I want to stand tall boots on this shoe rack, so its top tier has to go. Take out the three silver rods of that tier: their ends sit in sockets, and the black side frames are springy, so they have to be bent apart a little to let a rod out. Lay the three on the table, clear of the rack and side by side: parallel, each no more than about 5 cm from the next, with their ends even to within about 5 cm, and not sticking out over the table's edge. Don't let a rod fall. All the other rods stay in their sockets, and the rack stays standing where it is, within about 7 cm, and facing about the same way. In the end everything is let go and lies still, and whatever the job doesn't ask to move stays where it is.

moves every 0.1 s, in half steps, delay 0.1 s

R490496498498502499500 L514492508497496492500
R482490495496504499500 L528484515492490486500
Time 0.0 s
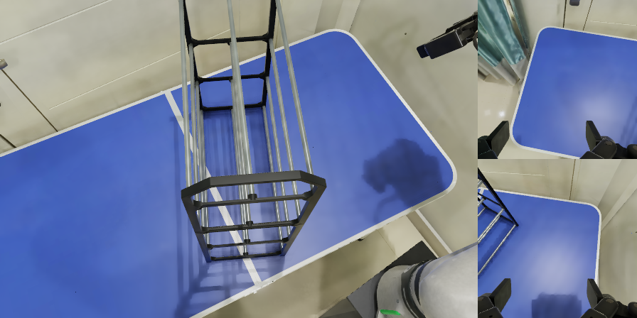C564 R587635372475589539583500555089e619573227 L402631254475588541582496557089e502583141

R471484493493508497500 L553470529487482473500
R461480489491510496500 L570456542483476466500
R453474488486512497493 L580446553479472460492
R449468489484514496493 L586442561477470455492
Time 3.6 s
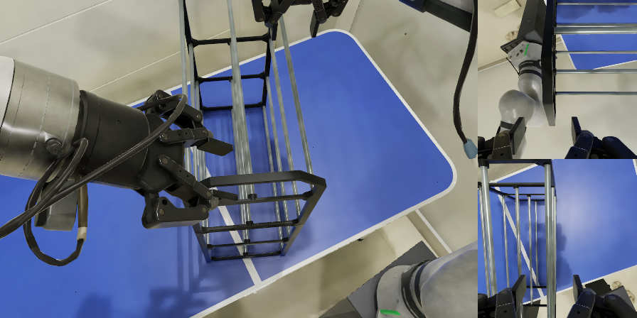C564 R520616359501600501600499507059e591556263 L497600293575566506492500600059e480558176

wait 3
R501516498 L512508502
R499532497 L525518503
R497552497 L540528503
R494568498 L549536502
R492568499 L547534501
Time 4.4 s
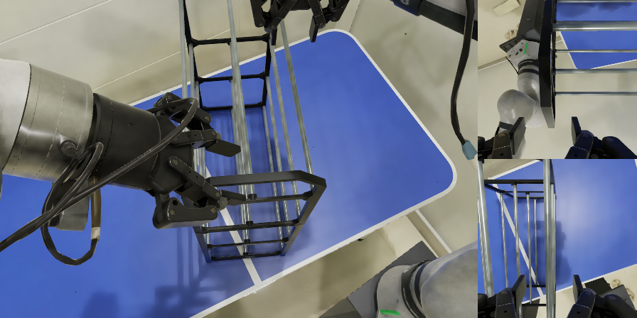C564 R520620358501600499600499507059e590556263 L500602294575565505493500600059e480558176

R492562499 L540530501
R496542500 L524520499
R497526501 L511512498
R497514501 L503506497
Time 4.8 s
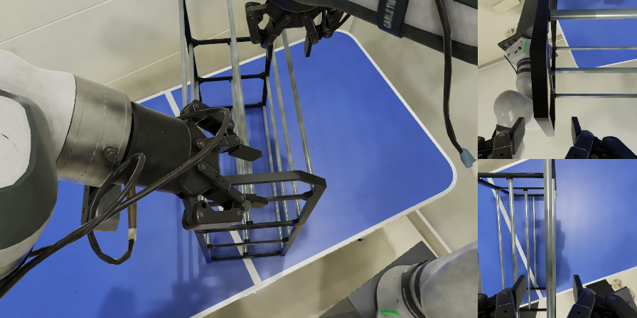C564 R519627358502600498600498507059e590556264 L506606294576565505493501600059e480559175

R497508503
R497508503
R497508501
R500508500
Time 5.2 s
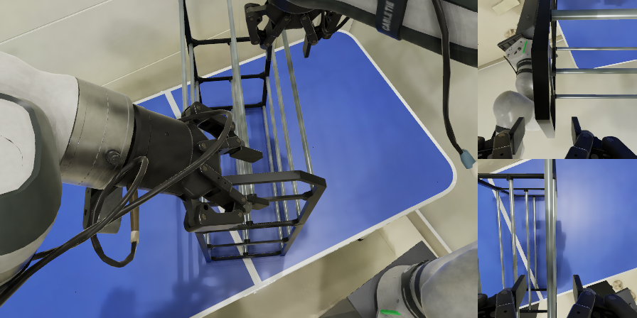C564 R519628358502600499600499507059e590556263 L506606294575565505493500600059e481559175

R503504497
R503500497
R503498497
R503498499
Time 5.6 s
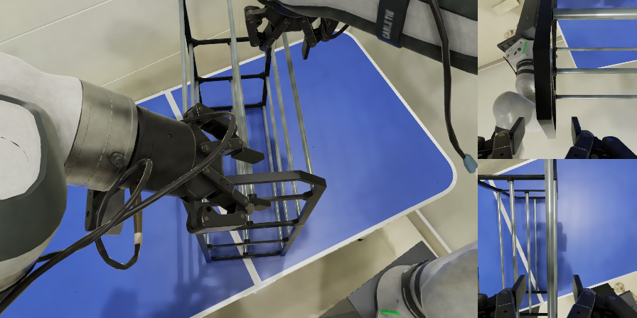C564 R519629358501600500600499507059e591556263 L507607294575566506492500600059e482559174

R501498498
hold
hold
hold
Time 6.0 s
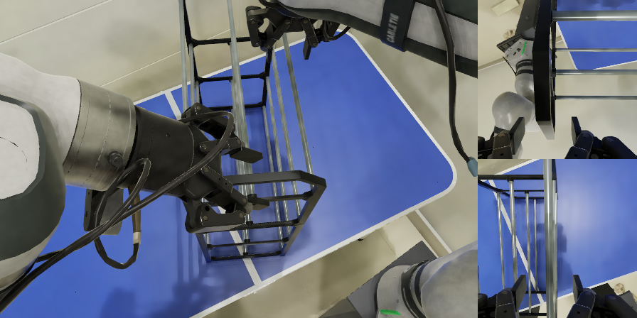C564 R519628358501600501600499507059e591556262 L506607294575566506492500600059e482559174

hold
R499500502498500499471 L500496500501500498472
R499500502498500499471 L500494500501500498472
R499500502498500499460 L500494500500500500460
R499500502498500499460 L501496498500502500460
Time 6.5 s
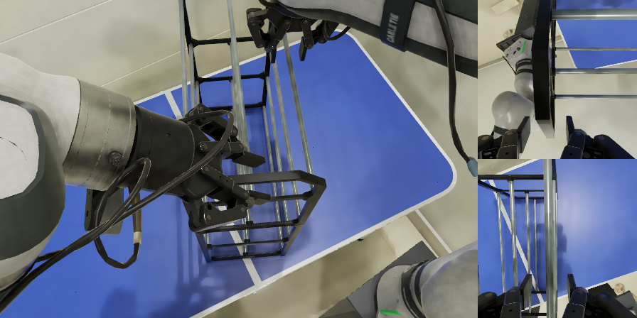C564 R519628358501600501600499507041e591556262 L506607294575566506492500600041e482559174

R499500502498500499464 L501496498500502500464
R499500502498500499474 L501496498500502500474
R499500502498500499484 L501496498500502500483
R499498502498500499491 L501496498500502500488
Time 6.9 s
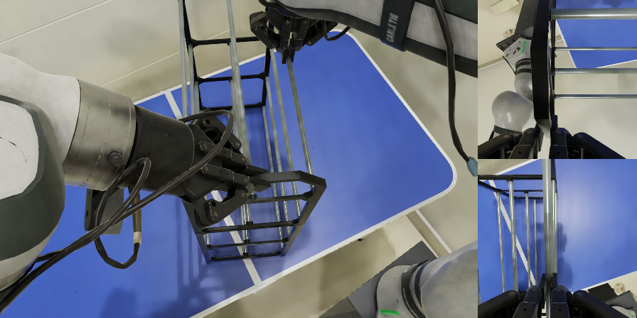C564 R519629358501600501600499507008e591556262 L506607294575566506492500600013e482559174

R499498502498500499492 L501496498500502500488
R499498502498500499492 L501496498500502500488
L501496498
L501496498
L501496498
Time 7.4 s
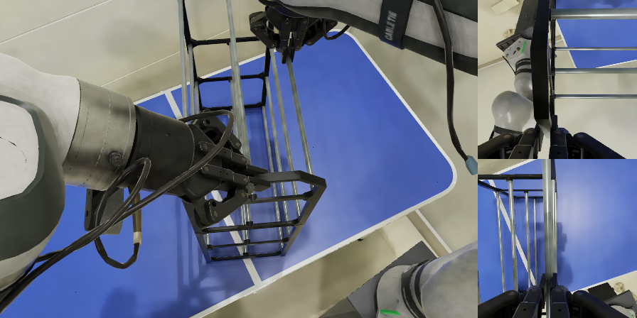C564 R519629358501600500600499507008e591556262 L506606294575566506492500600013e482559174

L501496498
R499500508 L499500497
R499500513 L499502497
R499502519
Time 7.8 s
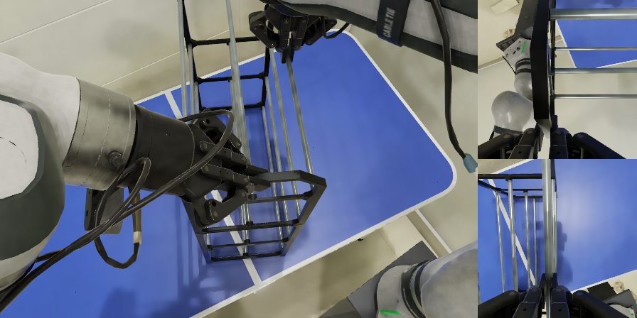C564 R519628358501600499600499507008e591556263 L506606294575566506492500600013e482559174

R500502523
R499504530
R501504535 L499504497
R502506539 L499504497
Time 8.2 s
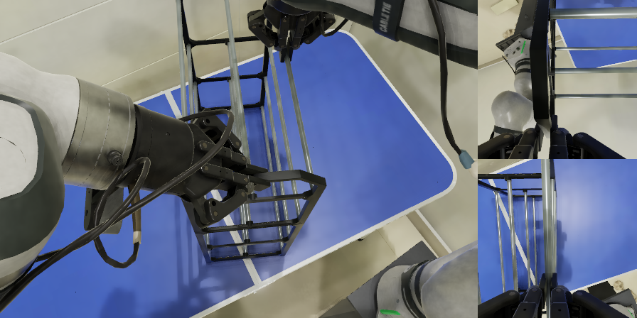C564 R518628359501600499600499507008e590556264 L506606294575566506492500600013e482559174

R503506542 L499504497
R504506538 L499504497
R507504533 L500504496
R508502529 L500504496
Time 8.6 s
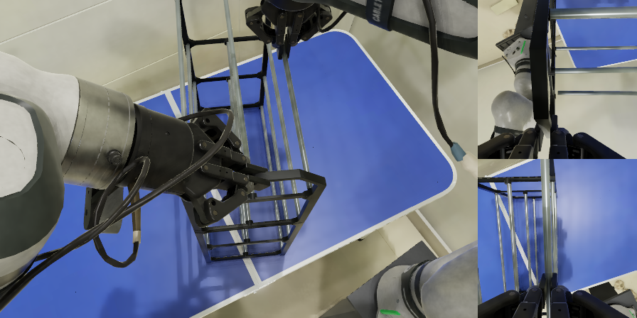C564 R518629361501600498600499506008e589556266 L506606294575566506492500600013e482559174

R509500527506498502492 L500504496
R510500525506498502492 L500504496
R510498525506498502492 L500504496
R508498523506500500492 L500504496
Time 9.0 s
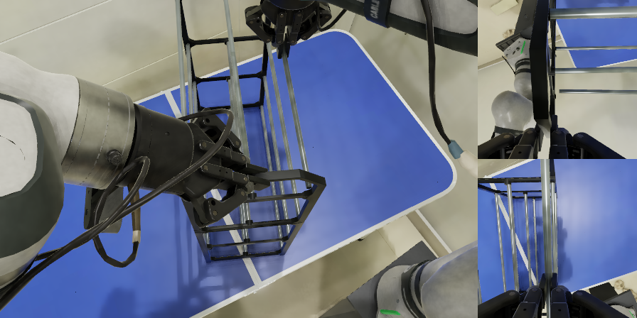C564 R518629361501600497600499507008e589556267 L506606294575566506492500600013e482559175

R505498519506500500492 L500502496
R504498519506500500492 L500502496
R504498519506500500492 L501502496
R508498518506496500492 L501502496
R512498520506494500492 L500502496
R517498517506490500492 L500502496
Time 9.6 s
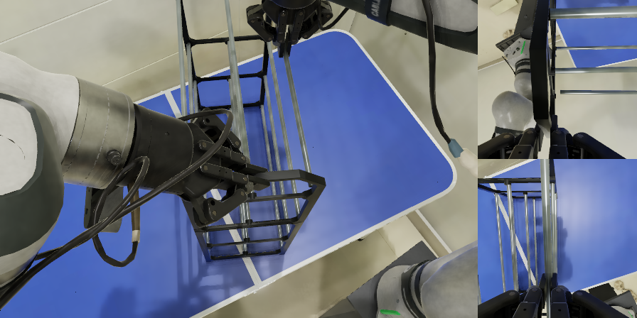C564 R518629362501600497600499508008e589556267 L506606294575565506493499600013e482559175

R521498512506488500492 L501502496
R523498507506488500492 L500502496
R524498499506490500492 L500502496
R525498484506492500492 L500502496
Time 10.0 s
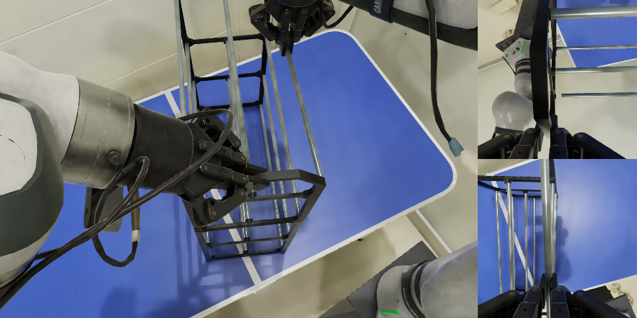C564 R519629363501600497599500512008e589556267 L506606294575565506493499600013e482559175

R526498471506494500492 L500502496
R524498460506496500492 L500502496
R523498451506498500492 L500502496
R519498445506498500492
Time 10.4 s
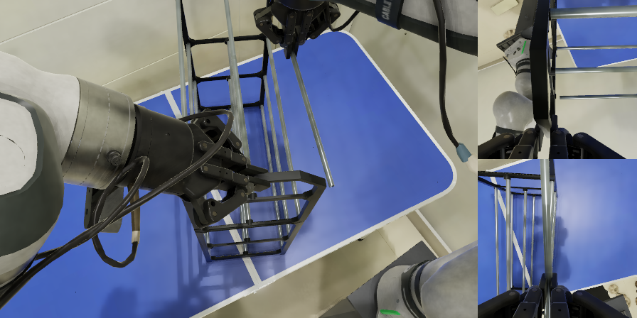C564 R521629361501600498599499514008e590556265 L506606294576565505493500600013e481559175

R514500441506498502492
R510500446
R507500449
R518502458 L498502506
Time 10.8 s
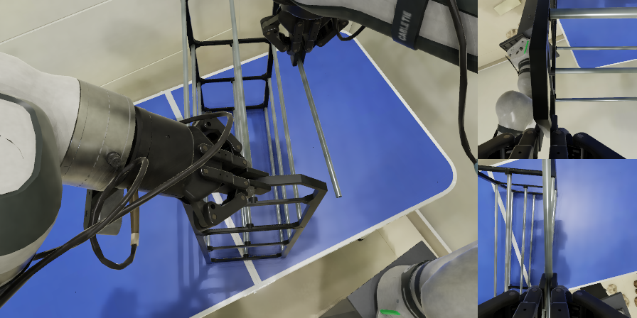C564 R523629357501600499599499514008e593556260 L507606293576565504494501600013e481559175

R532502463502496501492 L499502508
R557502469 L499502508
R580500475502494501492 L499502508
R612504481502492501492 L499502508
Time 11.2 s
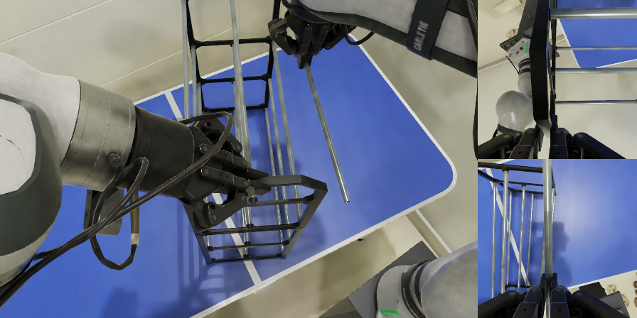C564 R527628355500600499599500515008e595557257 L507606293576565504494501600013e481559175

R634506486503490499492 L497502507
R646536501501488496492 L498502506
R646562516501484496492 L498502506
R624598535501482496492
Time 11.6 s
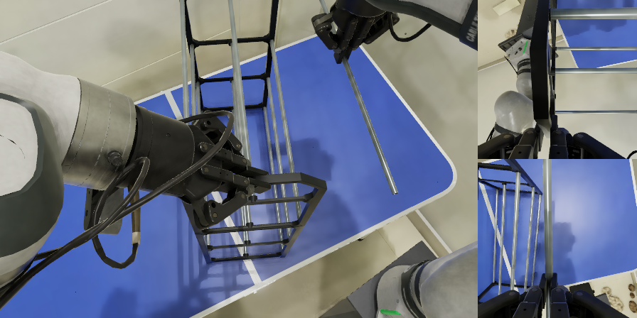C564 R547630359499600499598501518008e599558253 L506607294575566505493500600013e481559175

R602622552503482497492
R583636562501482496492
R572642569501482496492
R568642574500482496492
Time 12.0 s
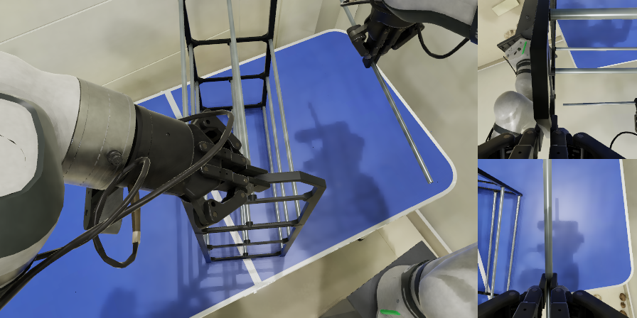C564 R561645368498600500597501524008e599558256 L506607294575566505493500600013e481559174

R567642575500480496492
R565640575500480496492
R565640577500480496492
R560642573500482496492
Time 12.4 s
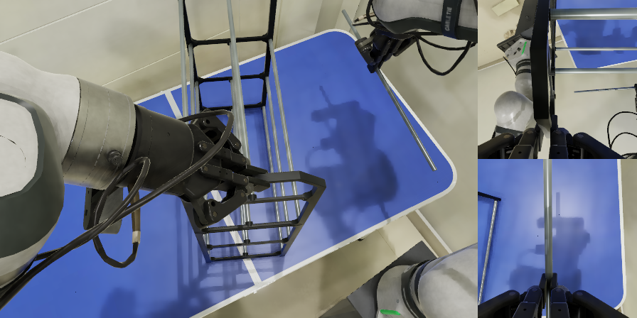C564 R571665381499600500595501530008e595556271 L506607294575566506492500600013e481559174

R555644568500482496492
R544646564499484497492
R535648559500486500492
R525646551500488500492
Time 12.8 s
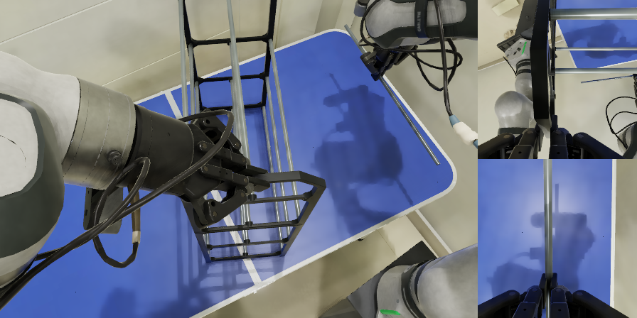C564 R581687391501600500593499537008e590559290 L506607294575566506492500600013e481559174

R520642542500490500492
R511630532499492502492
R505618526499494502492
R497602518
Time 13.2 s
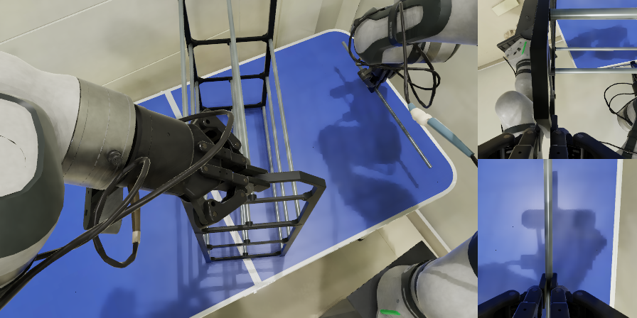C564 R587708397501600500592499539008e585565307 L506607294575566506492500600013e481559174

R492592514
R487576510
R486564508
R485548505
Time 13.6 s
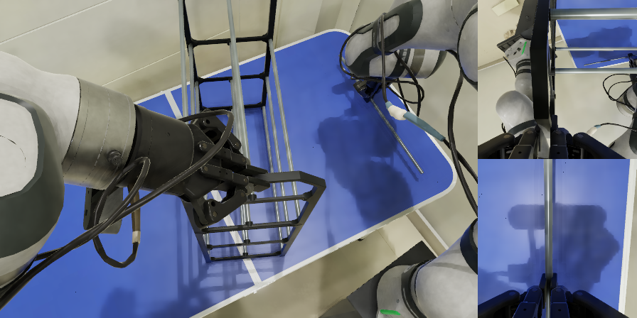C564 R588724399502600500592498540008e582573319 L506607294575566506492500600013e481559174

R486536503
R485518501
R483506500
R482502497
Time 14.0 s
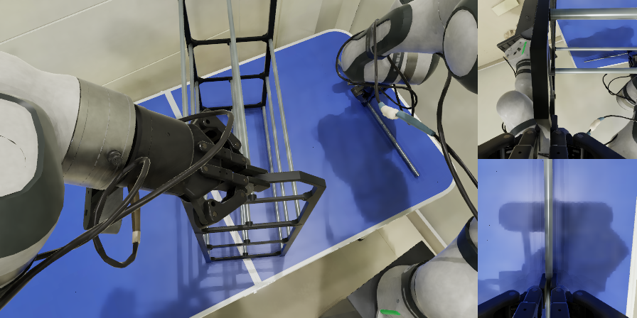C564 R589729400502600500592498540008e582576323 L506607294575566506492500600013e481559174

R481502495
R481502493
R481502493
R484500492
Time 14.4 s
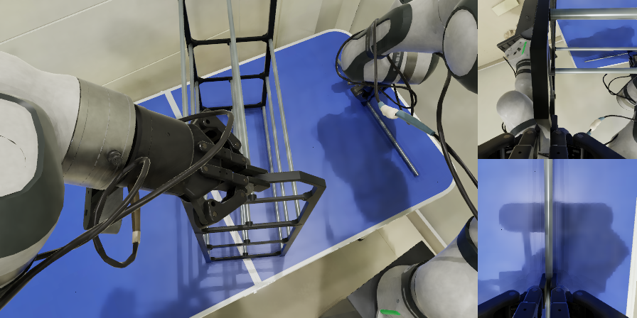C564 R589729401502600500591499540008e582576323 L506607294575566506492500600013e481559174

R486500492
R486500492
R487500490
R488500491
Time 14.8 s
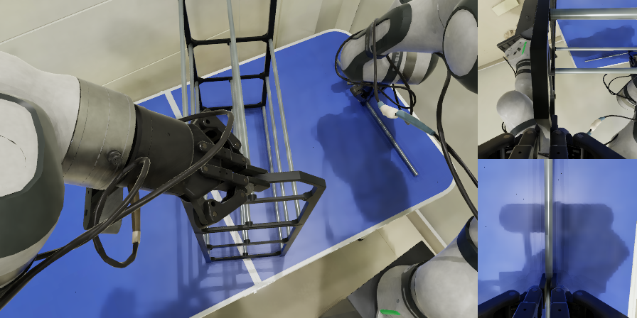C564 R588729401501600500591499541008e582576323 L506607294575566506492500600013e481559174

R491500490
R493500491
R495500492
R498500493500498500522
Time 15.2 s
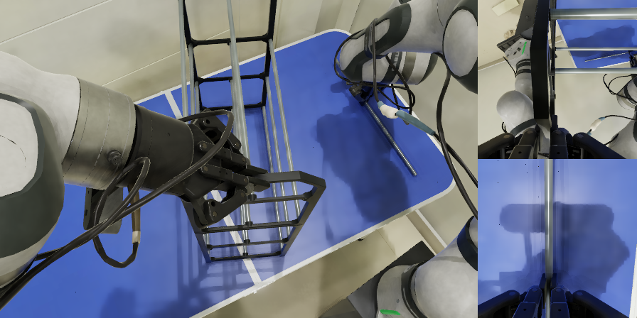C564 R587729401501600500591499541008e582576323 L506607294575566506492500600013e481559174

R502500494500498500522
R502500494500500500521
R502498494500500500511
R502480494
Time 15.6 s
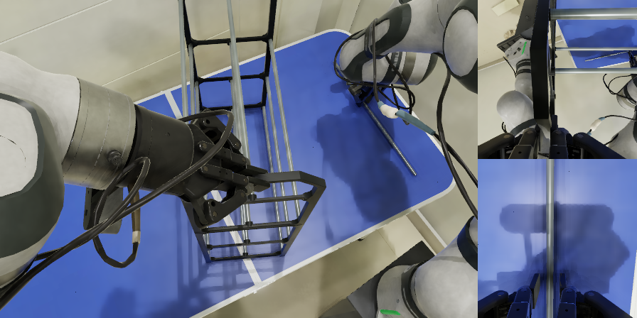C564 R587729401501600500591499542029e582576323 L506607294575566506492500600013e481559174

R503462497
R503432497
R504402495
R498366484
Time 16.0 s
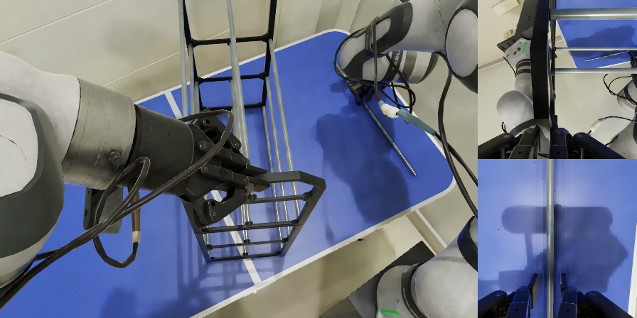C564 R587726402500600502591499542030e582575321 L506607294575566506492500600013e481559174

R493340474496502499500
R477324455496506499500
R462318438497510497500
R452320425497512497507
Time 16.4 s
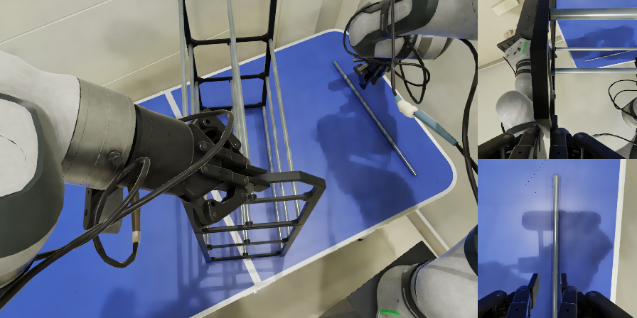C564 R584707402499600502591500541030e585567310 L506607294575566506492500600013e481559174

R448324418497514497507
R449326416497514497510
R453330417498514495505
R456332421498516495506
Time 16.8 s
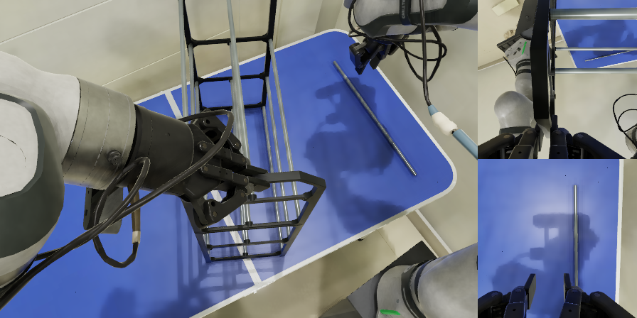C564 R574682395498600501593501537038e589559291 L506607294575566506492500600013e481559174

R455334422498516495500
R458334426498516493506
R460334433498516493500
R460334437499516491505
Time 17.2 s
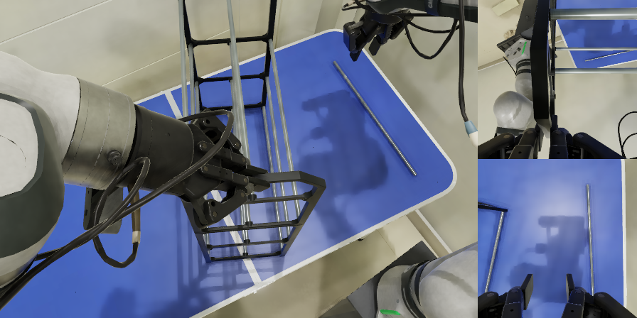C564 R564658386497600500595503532044e594556275 L506607294575566506492500600013e481559174

R459336439499516491500
R452342441499518491505
R445346442499518491500
R430358443498518493500
